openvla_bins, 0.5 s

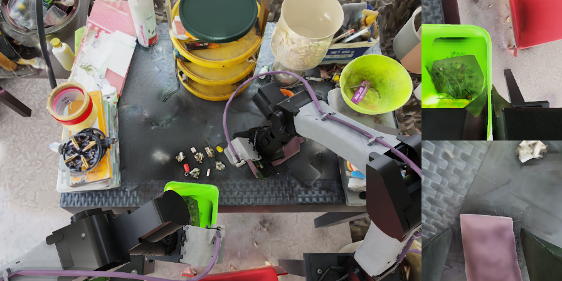R 124 60 821, -43 58 69, -48 -80 37, 82. L -59 205 630, 56 31 77, -8 94 -32, 1. Camera 815, 1 -35 -94

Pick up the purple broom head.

127 129 128 121 117 132 244 130 151 127 130 128 128 0
